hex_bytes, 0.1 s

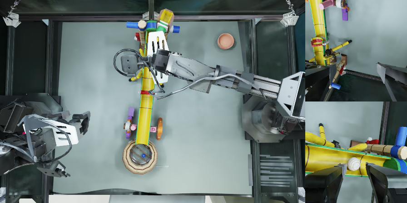R 0 675 212, -26 88 39, -10 -43 90, 32. L -208 570 7, 28 89 35, -96 29 3, 61. Camera 854, 0 100 7, 100 0 0

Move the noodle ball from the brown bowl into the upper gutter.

80080080080080080078E800800800800800800000
